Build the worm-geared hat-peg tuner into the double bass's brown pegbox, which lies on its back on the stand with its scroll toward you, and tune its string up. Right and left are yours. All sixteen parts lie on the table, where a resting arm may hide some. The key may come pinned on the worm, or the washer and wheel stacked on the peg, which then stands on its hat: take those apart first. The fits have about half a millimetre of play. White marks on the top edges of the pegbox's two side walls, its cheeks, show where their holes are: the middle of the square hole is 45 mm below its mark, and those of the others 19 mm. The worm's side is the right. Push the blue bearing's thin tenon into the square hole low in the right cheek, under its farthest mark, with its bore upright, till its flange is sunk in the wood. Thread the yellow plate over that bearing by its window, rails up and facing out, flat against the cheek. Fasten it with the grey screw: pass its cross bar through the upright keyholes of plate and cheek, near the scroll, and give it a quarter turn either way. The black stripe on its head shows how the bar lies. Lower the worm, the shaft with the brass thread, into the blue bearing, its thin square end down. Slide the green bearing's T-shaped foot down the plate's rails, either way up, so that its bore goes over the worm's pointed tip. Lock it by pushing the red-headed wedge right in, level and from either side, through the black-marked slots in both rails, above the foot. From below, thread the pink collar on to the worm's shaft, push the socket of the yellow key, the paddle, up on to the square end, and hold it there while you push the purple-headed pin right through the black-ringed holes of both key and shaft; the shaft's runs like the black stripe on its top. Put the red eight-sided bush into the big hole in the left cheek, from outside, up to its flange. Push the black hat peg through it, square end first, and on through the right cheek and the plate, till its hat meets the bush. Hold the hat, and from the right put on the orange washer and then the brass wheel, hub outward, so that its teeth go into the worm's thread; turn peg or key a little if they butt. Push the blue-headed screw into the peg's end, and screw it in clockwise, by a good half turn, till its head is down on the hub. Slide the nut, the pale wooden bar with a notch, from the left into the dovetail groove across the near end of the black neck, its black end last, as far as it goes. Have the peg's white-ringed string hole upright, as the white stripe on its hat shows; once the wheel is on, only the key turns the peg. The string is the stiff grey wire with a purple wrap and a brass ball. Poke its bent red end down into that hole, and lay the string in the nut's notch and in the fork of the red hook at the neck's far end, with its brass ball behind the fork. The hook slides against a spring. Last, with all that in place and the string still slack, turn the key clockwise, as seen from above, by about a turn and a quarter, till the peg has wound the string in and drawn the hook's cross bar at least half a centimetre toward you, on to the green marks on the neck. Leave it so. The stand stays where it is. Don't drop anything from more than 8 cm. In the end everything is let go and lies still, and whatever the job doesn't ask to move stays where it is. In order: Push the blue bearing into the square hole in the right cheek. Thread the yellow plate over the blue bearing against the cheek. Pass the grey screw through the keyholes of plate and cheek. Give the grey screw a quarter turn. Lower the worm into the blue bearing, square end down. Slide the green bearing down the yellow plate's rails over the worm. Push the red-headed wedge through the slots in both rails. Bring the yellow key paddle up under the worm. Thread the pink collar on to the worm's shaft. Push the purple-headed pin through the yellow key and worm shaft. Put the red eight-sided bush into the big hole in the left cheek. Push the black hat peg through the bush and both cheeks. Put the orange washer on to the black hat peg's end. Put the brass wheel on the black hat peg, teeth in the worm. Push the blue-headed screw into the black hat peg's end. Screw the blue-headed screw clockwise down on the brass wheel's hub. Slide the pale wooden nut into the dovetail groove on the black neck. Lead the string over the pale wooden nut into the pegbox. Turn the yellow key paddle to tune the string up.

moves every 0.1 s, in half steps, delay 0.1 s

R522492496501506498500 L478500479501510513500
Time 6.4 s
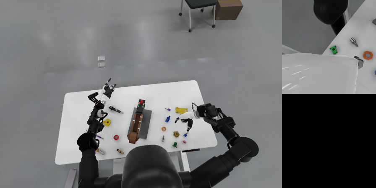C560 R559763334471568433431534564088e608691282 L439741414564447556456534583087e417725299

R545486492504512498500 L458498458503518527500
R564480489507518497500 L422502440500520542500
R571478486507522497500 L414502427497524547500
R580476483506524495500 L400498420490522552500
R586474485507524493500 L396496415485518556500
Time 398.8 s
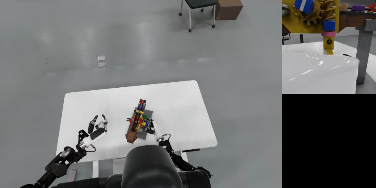C560 R496776347407492535535499594058e575757258 L435704332501442582587541528023e374699236

R498502499500500500510
hold
hold
hold
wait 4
R500500500500502500463
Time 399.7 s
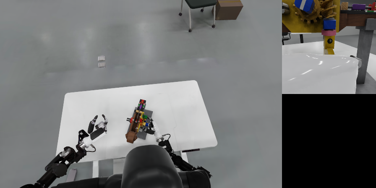C560 R496776347407493535535499594075e575757258 L435704332501442582587541528023e374699236

R500500500500502500463
R500500500500500500461
R500500500500500500478e489506485
R500500500500500500493e489506485
R498504496
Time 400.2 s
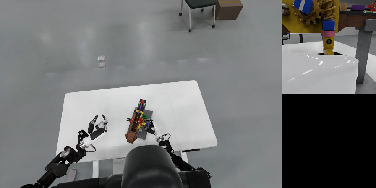C560 R496776347407493535536499593016e574757257 L435704332501442582587541528023e374699236

hold
hold
R502498501500500500493
R502498501500500500493
hold
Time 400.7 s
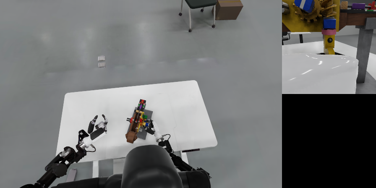C560 R496776346407493535536500593012e574758256 L435704332501442582587541528023e374699236

hold
hold
hold
R500500500500500500492
R500500500500500500492
R500500500500500500493
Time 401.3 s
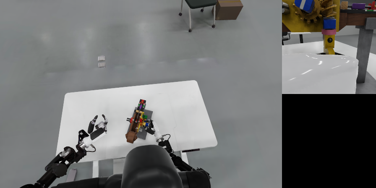C560 R496776346407493535536500593010e574758256 L435704332501442582587541528023e374699236

R500500500500500500493
R500500500500500500493
R500500500500500500540
R500500500500500500540
R500500500500500500540
R500500500500500500538
R500500500500500500526
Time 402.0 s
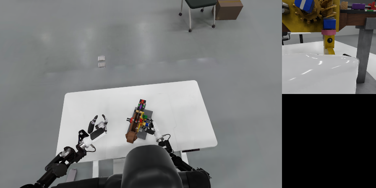C560 R496776346407493535536500593059e574758256 L435704332501442582587541528023e374699236

R500500500500500500510
hold
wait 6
R508500499499486494500
R515500496496470488500
R516498502498460482500
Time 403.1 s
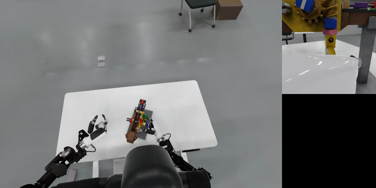C560 R496776345404495528528501596075e577756258 L435704332501442582587541528023e374699236

R511496508501454478500
R506496512502458480500
R504496515504464481500
R499496512503468485500
R498496510504472488500
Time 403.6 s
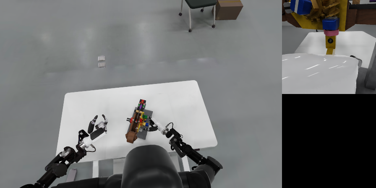C560 R496777345401510491491501600075e588747270 L435704332501442582587541528023e374699236

R499498509503486492500
R501496508
hold
hold
hold
R500500503501500498460
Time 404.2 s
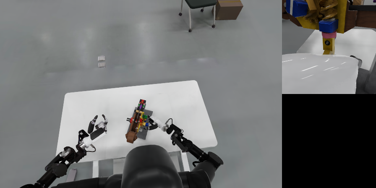C560 R496776346403514482482500598075e588745275 L435704332501442582587541528023e374699236

R500500503500500500460
R502500501500500500460
R502500501500500500473
R500500500500500500488
hold
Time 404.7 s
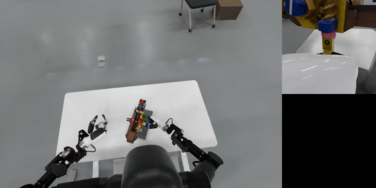C560 R496776346403515482482500598011e588745275 L435704332501442582587541528023e374699236

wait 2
R500500500499510504492
R500500500500520507492
R498502496499528512492
R498502496498532516492
R497502493497536518492
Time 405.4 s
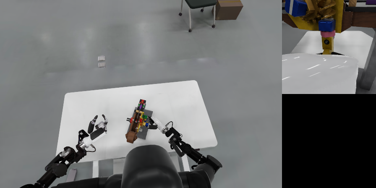C560 R496776347400509498498499600011e586748270 L435704332501442582587541528023e374699236

R497502493500538517493
R497502493501534516493
R496502495500530514493
R496502495501526513493
R496502495502524511493
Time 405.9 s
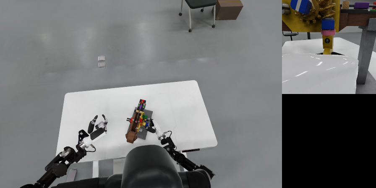C560 R496776347404496528528498596011e578756260 L435704332501442582587541528023e374699236

R498502496500514507493
R497502498e483508483
R498502499499500502540e489504488
R498502496499500502540
R500502497500500500540
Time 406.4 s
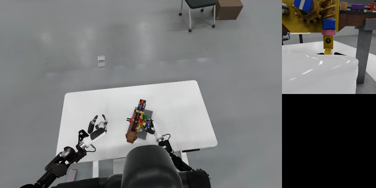C560 R496776347407492536536499593030e573758255 L435704332501442582587541528023e374699236

R501502498500500500538
R501502498500500500527
R500502500500500500511
hold
hold
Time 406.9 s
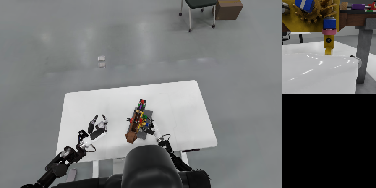C560 R496776347407492536536499593075e574758255 L435704332501442582587541528023e374699236

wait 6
R516494492497484493500
R530488485495468487500
R534486497499456480500
R523490506500448476500
R516490516504446473500
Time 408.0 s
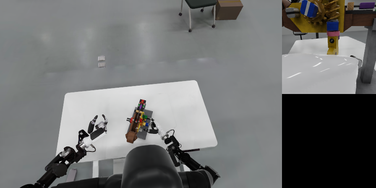C560 R499775344401501510510502599075e584752261 L435704332501442582587541528023e374699236

R512490521507444473500
R508488523508444474500
R504486525512444476500
R498484523513446478500
R494484523515446479500
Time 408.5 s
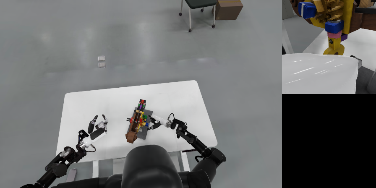C560 R500775345409521464463501593075e591740280 L435704332501442582587541528023e374699236

R487484518517448483500
R485486514518450485500
R484488508515454489500
R484488508514460490500e452448561
R487490505513466492500e455452549
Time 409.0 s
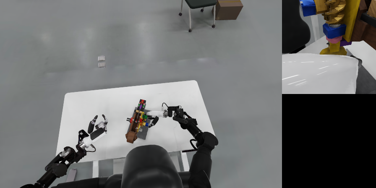C560 R498776345443541429422501563075e580728300 L435704332501442582587541528024e374699236

R489484512515472493500
R491488509510484497500
R491492506
hold
hold
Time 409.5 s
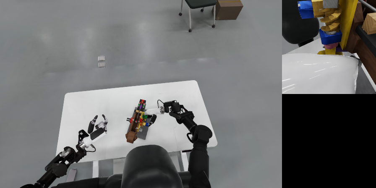C560 R497774346457547423413500549075e573721307 L435704332501442582587541528024e374699236

hold
hold
R502498501500500500483
R502498501500502500483
R502500501500502500484
R501500498500500500492
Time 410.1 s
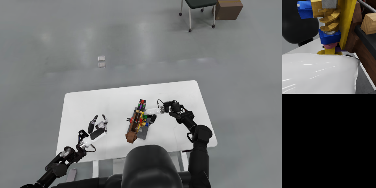C560 R497774347457548424413500550060e574722307 L435704332501442582587541528024e374699236

hold
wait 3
R500500500495512504486
R500500500491526506486
R502502497489536509487
R504502498488542511490
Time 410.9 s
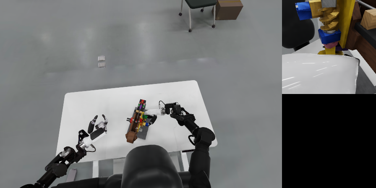C560 R497774346446543428420501560057e578725303 L435704332501442582587541528024e374699236

R504504498488546514490
R502504497488548516490e548528443
R503504495487550518490e543526442
R505502496490550517490
R503504495492548519490
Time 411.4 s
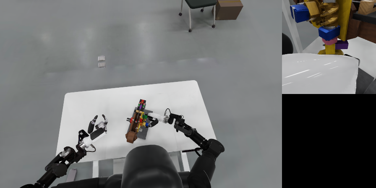C560 R497774346415527455453500588057e589734289 L435704332501442582587541528024e374699236

R502504494492548519490
R500504493493550520490
R500504493495550521490
R499504492497548522490
R496504492498548523490
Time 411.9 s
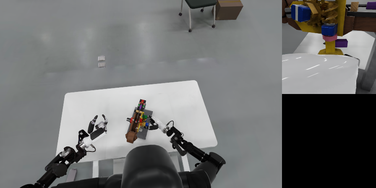C560 R497774346401510496496498600057e590744273 L435704332501442582587541528024e374699236

R496504492499544519490
R496504492500538517490
R495502494501532516490
R493504495501530516490
R495502497499516509490e457524460
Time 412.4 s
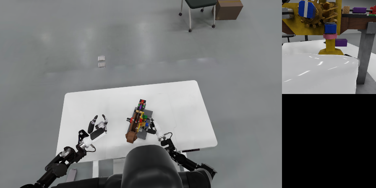C560 R497774346405495532532498595057e581754261 L435704332501442582587541528024e374699236

R495502497e477512474
R496502495499500502527
R498502499500500500527
R498502499500500500515
hold
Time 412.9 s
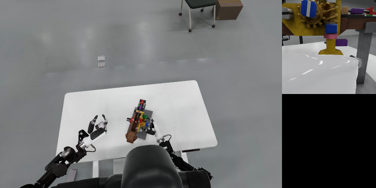C560 R497774345407492536536499593074e577756257 L435704332501442582587541528024e374699236

hold
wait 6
R510506502497484493500
R519510504496468488500
R524502515499456480500
R517498514500450476500
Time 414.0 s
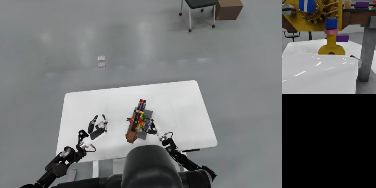C560 R497776345403496525525501597075e581754259 L435704332501442582587541528024e374699236

R515492520504448473500
R511490520506444475500
R508486523509444477500
R507484525512446476500
R500484524513446478500
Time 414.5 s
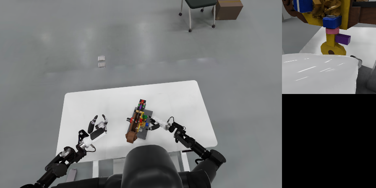C560 R499777345407519469469501595075e590740280 L435704332501442582587541528024e374699236

R492484521515444479500
R488484516517446483500
R484484513518450485500
R483486510515456489500
R483484507514460490500
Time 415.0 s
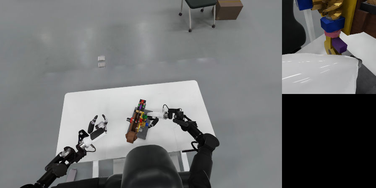C560 R498778346437539433427501569075e582729299 L435704332501442582587541528024e374699236

R487488505513466492500
R487488505511470495500
R489490505506484499500
R491488506
R498494503
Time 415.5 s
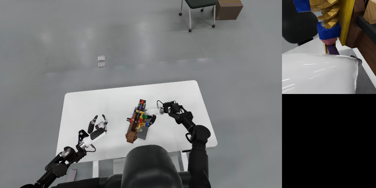C560 R496777346457547423413501549075e572723307 L435704332501442582587541528024e374699236

R498496503
R498496503
R498496503
R499496502
hold
hold
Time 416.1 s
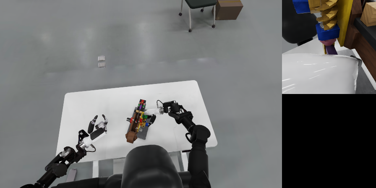C560 R496776347457547423413501549075e571722307 L435704332501442582587541528024e374699236

hold
hold
R502500501501500498460
R500500500501500498460
R500500500500500500460
R500500500500500500472
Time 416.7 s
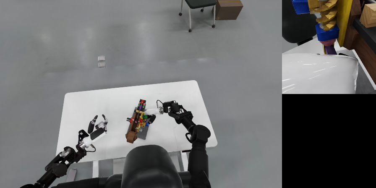C560 R496776347457548424413501549030e571722307 L435704332501442582587541528024e374699236

R500502500500500500488
hold
hold
hold
R500500500496514502493
R500500500491526506493
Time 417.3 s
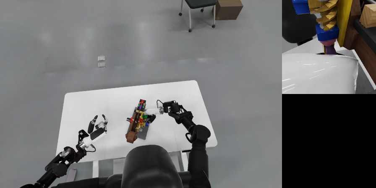C560 R496776347455547424414501551010e573723306 L435704332501442582587541528024e374699236

R505502496488536511493
R505504496486542512493
R505504496488546514493
R503504495488548516493e549532441
R505504493489548519493e543530440
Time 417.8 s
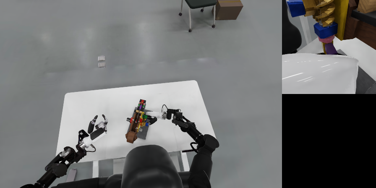C560 R495776347427535441438500578010e583732295 L435704332501442582587541528024e374699236

R505504496490548517493
R505504493489550519493
R503504492491550520493
R500504493493548520493
R499504492495548521493
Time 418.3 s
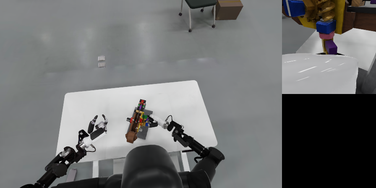C560 R496776348404517479478499598010e589741279 L435704332501442582587541528024e374699236

R499502492497548522493
R499504492497548522493
R496504492499544522493
R494502491502540518493
R496502492501532516493
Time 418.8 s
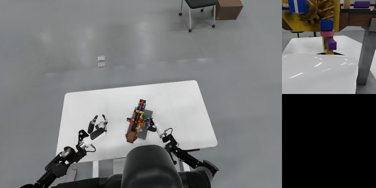C560 R496776347402500521521498598010e582752265 L435704332501442582587541528024e374699236

R495502494500528514493
R496502495500516507525e462520463
R495502497499504504525e480510476
R496504495498500503515
R500504497
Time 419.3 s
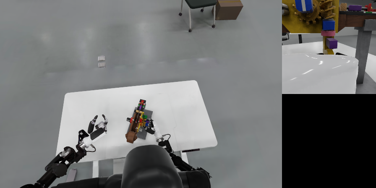C560 R496776347407492536536499593026e574757257 L435704332501442582587541528024e374699236

hold
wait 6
R500500500499486494500
R500500500498474489500
R505494506499464484500
R505492506498458482500
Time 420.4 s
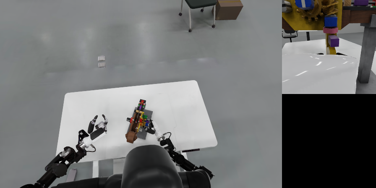C560 R495777346404496527527501596027e578756259 L435704332501442582587541528024e374699236

R504492508502458480500
R505490511505460482500
R505490511505466486500
R503488510506470487500
R503490510506484492484
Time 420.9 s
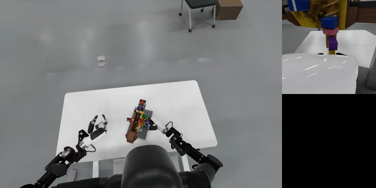C560 R496777345401512488488501599027e588746272 L435704332501442582587541528024e374699236

R501492508504496498484
R500498503500500500493
hold
hold
hold
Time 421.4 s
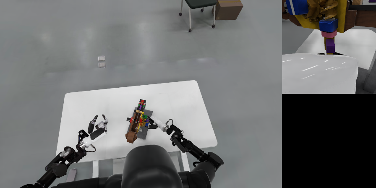C560 R496776346402514484484500599015e589744275 L435704332501442582587541528024e374699236

R499498502500500500495
R499500502500500500495
hold
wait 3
R500500500500510503493
R500500500500520507493
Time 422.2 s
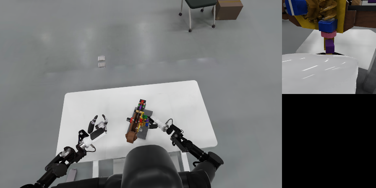C560 R496776347402514485485500599010e588745275 L435704332501442582587541528024e374699236

R500500497498528513493
R500500497500532514493
R499502494498534516493
R499502494498536516493
R497502493501534516493
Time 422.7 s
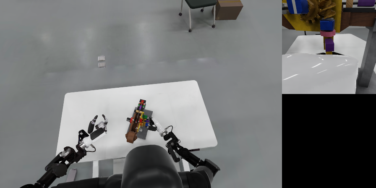C560 R496776347401503512512498599010e584751266 L435704332501442582587541528024e374699236

R496502495501530516493
R496502495501526513493
R496502495500522510493
R498502496500512507540e467516467
R498502496498504503540e480510476
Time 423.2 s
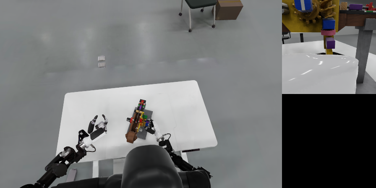C560 R496776347406494535535499594010e575757258 L435704332501442582587541528024e374699236

R496502495499502502540
R500500497500500500539
R501500498500500500527
R501502498500500500510
hold
